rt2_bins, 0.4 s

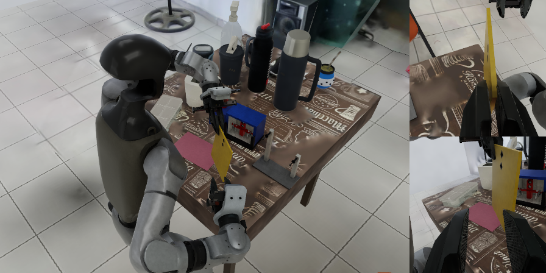R 113 -175 171, 48 88 5, 86 -46 -21, 27. L 208 -61 201, -34 -76 -55, -94 33 13, 4. Camera -240 -574 864, 43 56 -71, 79 -61 0

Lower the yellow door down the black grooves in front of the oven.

0 127 135 122 123 135 131 167 142 140 127 127 125 147 255
